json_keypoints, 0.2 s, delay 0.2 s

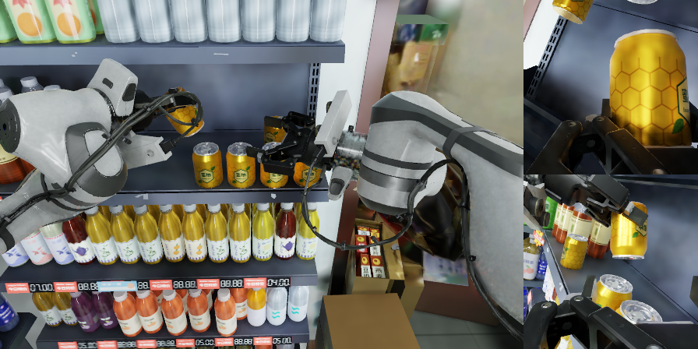R 484 129 152, 22 98 1, 93 -21 28, 88. L 531 307 184, 92 -28 -27, 16 90 -40, 67. Camera -108 2 474, 81 16 -57, 19 -98 0
{"right": {"points": [457.9, 12.4, 151.3, 433.9, 141.0, 136.9, 534.9, 117.8, 167.7]}, "left": {"points": [420.9, 340.9, 216.3, 538.3, 346.0, 166.7, 524.4, 267.8, 201.3]}}

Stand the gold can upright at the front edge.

{"right": {"points": [449.4, 41.1, 146.4, 423.4, 169.9, 137.1, 522.9, 146.9, 173.6]}, "left": {"points": [395.2, 303.7, 212.9, 509.5, 280.2, 176.4, 499.9, 241.6, 201.3]}}
